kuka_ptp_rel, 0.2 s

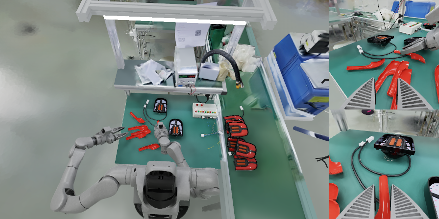R joints -78 -3 -36 -128 30 -64 -46, 489 50 30, 75 18 -64, 24 -97 0, 31. L joints 125 52 -41 -117 -38 13 -50, 391 303 106, 56 -64 -53, -75 -66 0, 45. Camera -165 -12 1384, 51 2 -86, 5 -100 1

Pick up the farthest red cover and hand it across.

R: PTP_REL {A1 -0.18, A2 0.75, A3 0.31, A4 -1.64, A5 0.24, A6 -1.97, A7 -0.71}
R: GRIP(32.5)
L: GRIP(45.5)
